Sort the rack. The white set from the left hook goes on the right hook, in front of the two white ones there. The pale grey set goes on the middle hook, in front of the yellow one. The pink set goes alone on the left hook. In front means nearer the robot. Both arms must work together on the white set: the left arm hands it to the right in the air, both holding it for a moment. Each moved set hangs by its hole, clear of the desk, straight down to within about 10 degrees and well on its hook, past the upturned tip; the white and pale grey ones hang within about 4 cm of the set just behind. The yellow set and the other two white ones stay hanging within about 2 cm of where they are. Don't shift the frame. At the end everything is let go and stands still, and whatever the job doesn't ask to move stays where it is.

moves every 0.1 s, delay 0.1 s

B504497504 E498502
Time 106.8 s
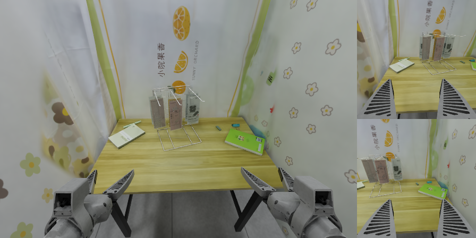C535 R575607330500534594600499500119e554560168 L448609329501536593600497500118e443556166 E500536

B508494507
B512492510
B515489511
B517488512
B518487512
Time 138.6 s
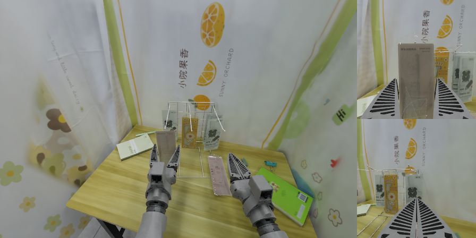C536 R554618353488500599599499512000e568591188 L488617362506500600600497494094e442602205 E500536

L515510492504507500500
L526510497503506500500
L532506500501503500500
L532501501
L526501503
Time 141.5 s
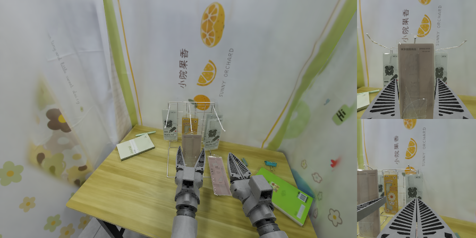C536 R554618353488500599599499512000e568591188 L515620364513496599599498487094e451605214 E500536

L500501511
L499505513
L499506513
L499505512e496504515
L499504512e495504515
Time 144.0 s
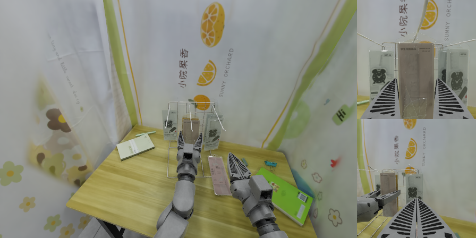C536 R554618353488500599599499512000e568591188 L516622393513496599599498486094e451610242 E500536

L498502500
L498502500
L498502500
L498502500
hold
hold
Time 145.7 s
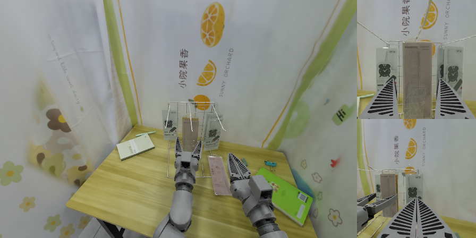C536 R554618353488500599599499512000e568591188 L511627383512497599599498488104e447609235 E500536

L475516492497499501500
L470517497497499501500
L470519499497498501500
L471519501497498501500
L471520502497499500500
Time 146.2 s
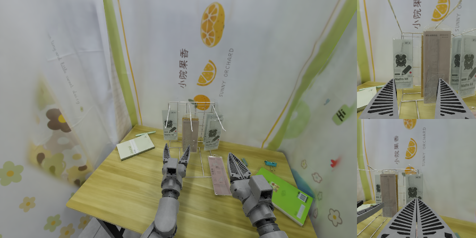C536 R554618353488500599599499512000e568591188 L497635382509501600600498491104e442609231 E500536

L471519503497499501500
L481515515
L489512528498499501500
L492507532
L498502532
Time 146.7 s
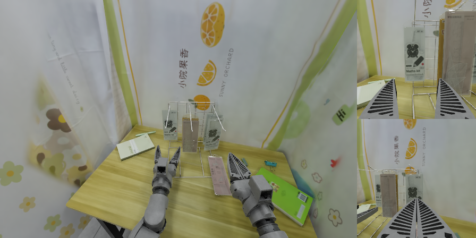C536 R554618353488500599599499512000e568591188 L487643390507505600600499493104e439609236 E500536

L503500530
L504497527
L503498522
L502498517
L503498514
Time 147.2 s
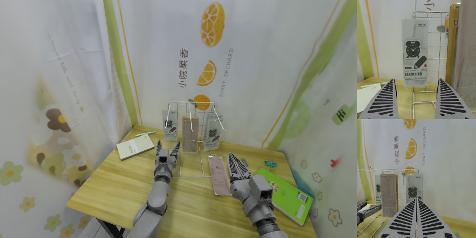C536 R554618353488500599599499512000e568591188 L488644401507506600600499493104e441609247 E500536

L502498512
L502498510
L501498508
L501499507
L501499507
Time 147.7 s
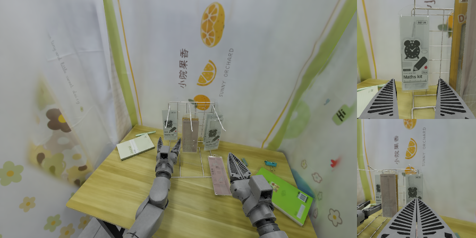C536 R554618353488500599599499512000e568591188 L488644405507506600600499493104e442608251 E500536

L502499507
L502498507
L501498504
L501498502
L500499501
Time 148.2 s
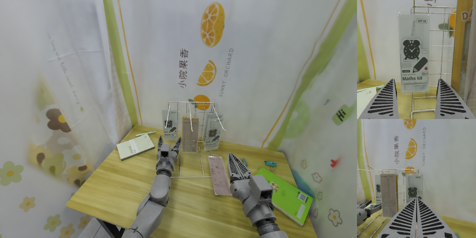C536 R554618353488500599599499512000e568591188 L489644407507505600600499493104e443608254 E500536

hold
L500499510
L500499517
L500498519
L500498514
L500498511
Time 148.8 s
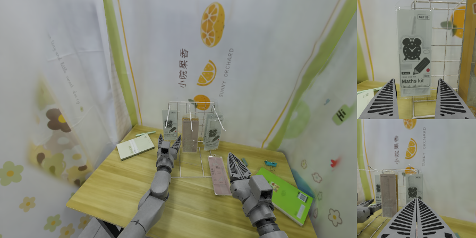C536 R554618353488500599599499512000e568591188 L489644413507505600600499493104e444607259 E500536

L500498510
L501498509
L501499508
L500499507
L500499506
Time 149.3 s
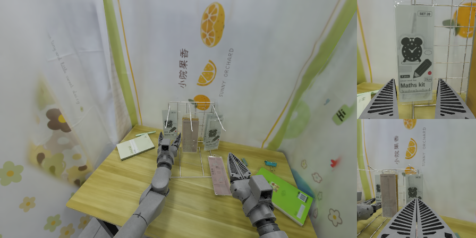C536 R554618353488500599599499512000e568591188 L489644417507505600600499493104e445606263 E500536

L500499506
L500499506
L500499504
hold
hold
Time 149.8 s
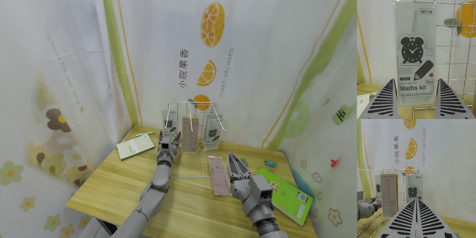C536 R554618353488500599599499512000e568591188 L488644419507505600600499493104e445605265 E500536

hold
L500500500500501500495
L500500500500501500495
L499500500500500500494
L500500500500500500494
L500500500500500500495
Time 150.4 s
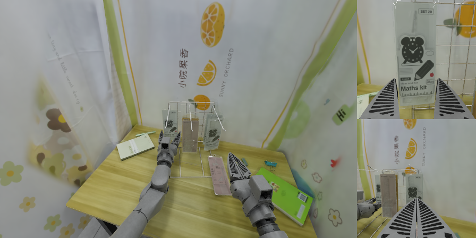C536 R554618353488500599599499512000e568591188 L489644419508505600600499492097e445605265 E500536

L500500500500500500494
L500500500500500500495
L500500500500500500495
L500500500500500500507
hold
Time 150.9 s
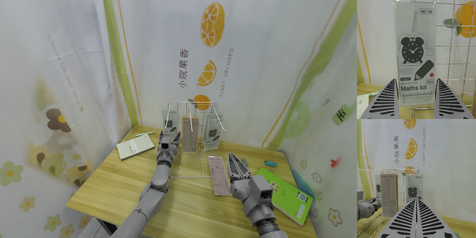C536 R554618353488500599599499512000e568591188 L489644419508505600600499492097e445605265 E500536

hold
hold
L500499501
L501497502501500500500
L501498500
L501499498
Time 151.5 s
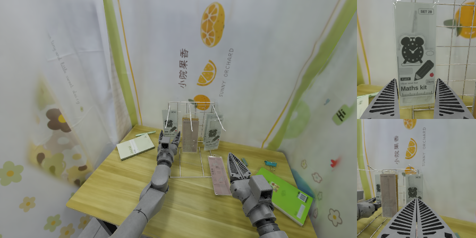C536 R554618353488500599599499512000e568591188 L489643419508505600600499492097e445605265 E500536

L501499495501500500500
L501499492
L501499490502501500500
L502500490
L502501490
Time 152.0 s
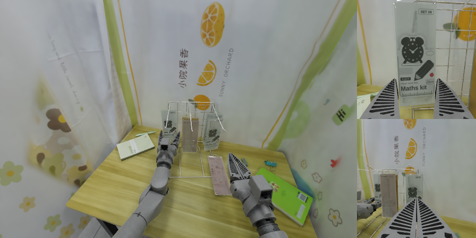C536 R554618353488500599599499512000e568591188 L488642416508503600600498492097e444606263 E500536

L502500489501500501500
L502500489
L502500489502501501500
L502500490
L503501492
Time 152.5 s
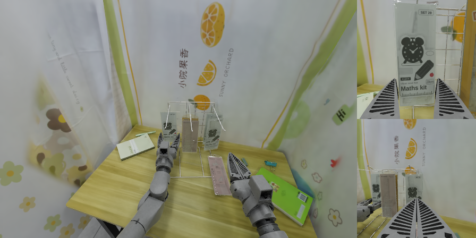C536 R554618353488500599599499512000e568591188 L488642412508501600600498492097e444607259 E500536

L503500493
L503499493
L502501493501500501500
L503501493
L503501495
